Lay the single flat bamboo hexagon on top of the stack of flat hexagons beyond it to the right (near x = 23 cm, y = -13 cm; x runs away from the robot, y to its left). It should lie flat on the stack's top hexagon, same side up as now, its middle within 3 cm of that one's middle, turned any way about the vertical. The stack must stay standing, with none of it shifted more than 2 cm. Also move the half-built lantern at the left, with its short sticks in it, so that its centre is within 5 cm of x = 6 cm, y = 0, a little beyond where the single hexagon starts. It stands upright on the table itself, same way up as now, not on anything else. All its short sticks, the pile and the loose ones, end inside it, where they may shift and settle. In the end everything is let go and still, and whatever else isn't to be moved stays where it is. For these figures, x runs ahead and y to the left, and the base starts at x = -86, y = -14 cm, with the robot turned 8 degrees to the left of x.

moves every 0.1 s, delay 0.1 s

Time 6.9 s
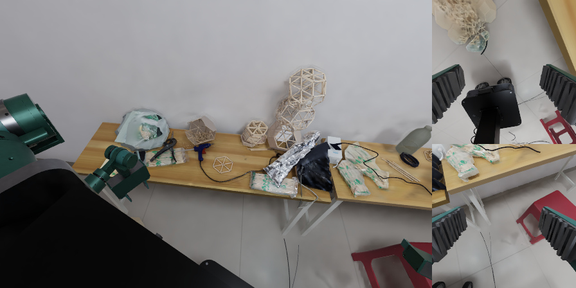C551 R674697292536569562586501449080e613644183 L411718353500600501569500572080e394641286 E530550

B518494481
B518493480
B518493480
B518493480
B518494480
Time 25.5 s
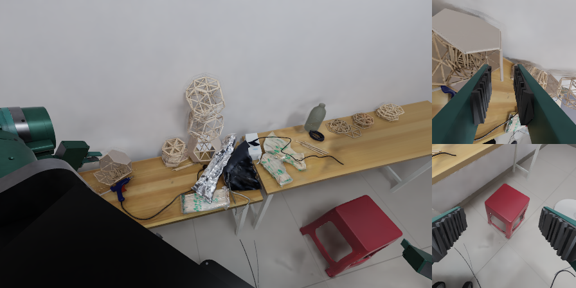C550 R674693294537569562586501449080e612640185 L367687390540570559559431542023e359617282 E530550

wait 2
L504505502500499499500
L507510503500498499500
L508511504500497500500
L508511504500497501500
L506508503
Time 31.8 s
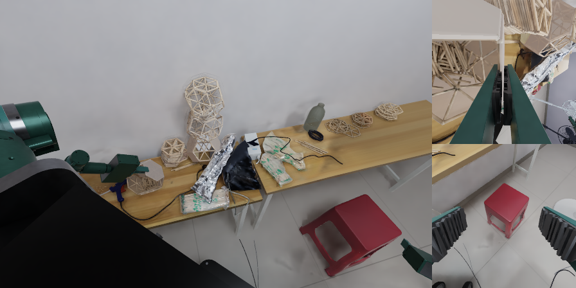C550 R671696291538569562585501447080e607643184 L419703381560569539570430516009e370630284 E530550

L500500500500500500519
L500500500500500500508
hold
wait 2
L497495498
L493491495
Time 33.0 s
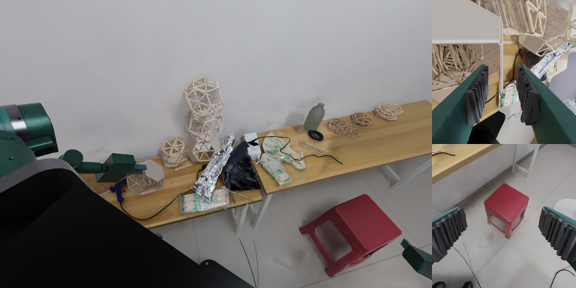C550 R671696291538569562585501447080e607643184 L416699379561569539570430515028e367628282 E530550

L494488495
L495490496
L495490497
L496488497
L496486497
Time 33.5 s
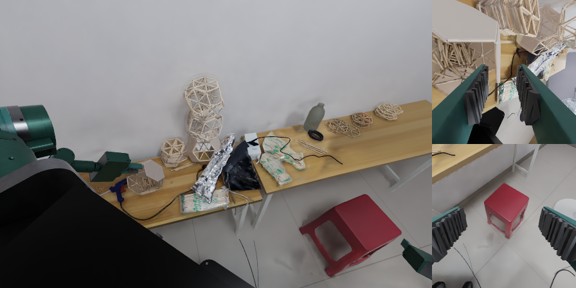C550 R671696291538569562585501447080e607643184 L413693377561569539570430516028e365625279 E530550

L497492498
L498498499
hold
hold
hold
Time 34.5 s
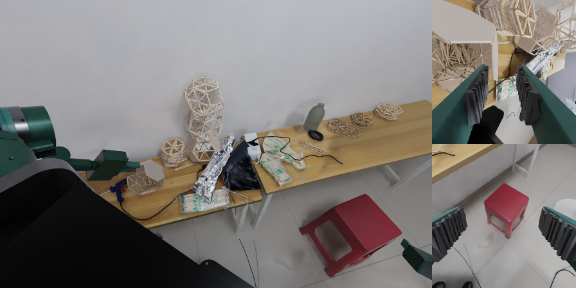C550 R671696291538569562585501447080e607643183 L412690377561569539570430515028e363624278 E530550

hold
hold
hold
hold
hold
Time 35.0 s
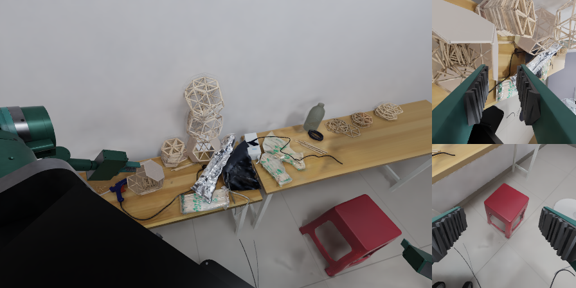C550 R671696291538569562585501447080e607643183 L412690377561569539570430516028e363624278 E530550

done
